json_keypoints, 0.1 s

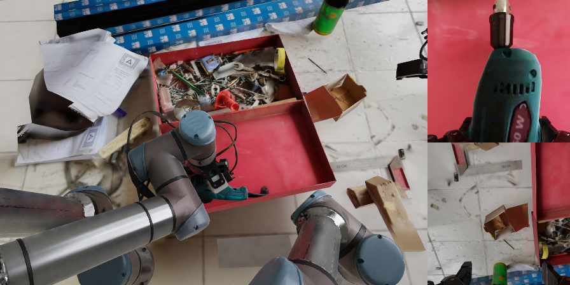R 371 -388 414, 48 -2 -88, 4 100 0, 87. L 247 89 81, -8 -1 -100, 2 -100 0, 83. Camera 3 56 944, 38 0 -92, -2 -100 -1
{"right": {"points": [313.5, -385.3, 519.8, 368.5, -441.4, 414.4, 372.5, -334.2, 414.0]}, "left": {"points": [257.0, 90.1, 200.8, 247.9, 38.1, 81.5, 246.1, 140.7, 81.0]}}

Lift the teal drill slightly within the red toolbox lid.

{"left": {"points": [265.8, 89.5, 237.4, 256.5, 57.2, 118.1, 255.5, 119.8, 117.6]}}
